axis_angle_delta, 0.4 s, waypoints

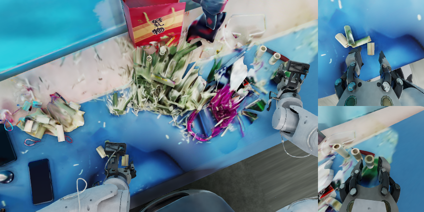R 407 -631 55, 76 -55 -34, -59 -81 0, 44. L 327 81 44, 44 -23 -87, -45 -89 1, 46. Camera 226 -12 1148, 22 -10 -97, -40 -91 0

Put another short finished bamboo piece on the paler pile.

right position: -3.0 2.2 3.7; rotation: -0.79 0.19 0.58 0.5; gripper: 4.5
left position: 0.6 -0.2 -2.8; rotation: 0.88 0.40 -0.24 0.2; gripper: 4.2
